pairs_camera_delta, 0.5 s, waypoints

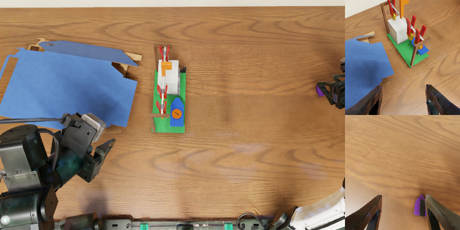R 457 -97 846, -33 -41 85, 90 -40 16, 49. L -155 49 631, 44 -41 80, 83 53 -19, 50. Camera 883, 0 -32 -95

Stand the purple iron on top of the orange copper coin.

R: position x=+33 y=-4 z=+35 rotation rx=-0.2 ry=+3.0 rz=+6.0 grip=+1 | L: position x=+0 y=+0 z=+0 grip=-1
